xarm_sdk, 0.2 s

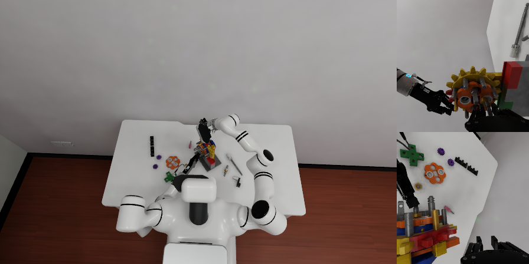R 533 8 241, 42 40 -82, 73 39 56, 23. L 396 23 146, 85 -53 0, 0 -1 -100, 20. Camera -157 -18 1373, 50 3 -87, 4 -100 -2
right.set_servo_cartesian([533.0, 7.6, 241.3, 145.3, -7.4, 123.6])
right.set_gripper_position(311)
left.set_servo_cartesian([395.6, 23.4, 145.7, -89.7, -0.7, -122.2])
left.set_gripper_position(270)

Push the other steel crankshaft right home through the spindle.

right.set_servo_cartesian([532.9, 7.6, 241.4, 145.4, -7.3, 123.7])
left.set_servo_cartesian([389.0, 26.7, 144.5, -89.9, -0.7, -122.3])
left.set_gripper_position(274)
